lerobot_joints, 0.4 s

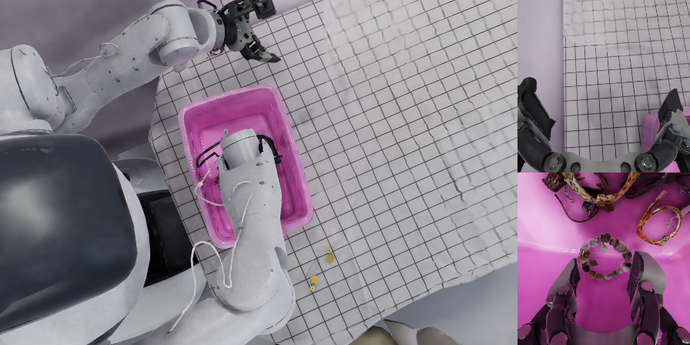R joints 7 -105 -46 -72 84 46 27, 271 68 58, -21 -2 -98, 13 -99 0, 58. L joints 89 -83 -103 -124 76 -4 -64, 458 335 245, 81 4 -59, 5 -100 0, 121. Camera 294 -64 1237, 5 11 -99, 96 -29 2
{"right_j1.pos": 6.7, "right_j2.pos": -104.8, "right_j3.pos": -46.4, "right_j4.pos": -71.6, "right_j5.pos": 83.6, "right_j6.pos": 46.0, "right_j7.pos": 27.5, "right_grip.pos": 48, "left_j1.pos": 88.8, "left_j2.pos": -82.5, "left_j3.pos": -102.8, "left_j4.pos": -124.1, "left_j5.pos": 76.3, "left_j6.pos": -4.2, "left_j7.pos": -63.8, "left_grip.pos": 100}

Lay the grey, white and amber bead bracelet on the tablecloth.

{"right_j1.pos": 7.1, "right_j2.pos": -104.9, "right_j3.pos": -46.2, "right_j4.pos": -72.1, "right_j5.pos": 83.8, "right_j6.pos": 46.0, "right_j7.pos": 27.2, "right_grip.pos": 36, "left_j1.pos": 88.8, "left_j2.pos": -82.5, "left_j3.pos": -102.8, "left_j4.pos": -124.1, "left_j5.pos": 76.3, "left_j6.pos": -4.2, "left_j7.pos": -63.8, "left_grip.pos": 100}
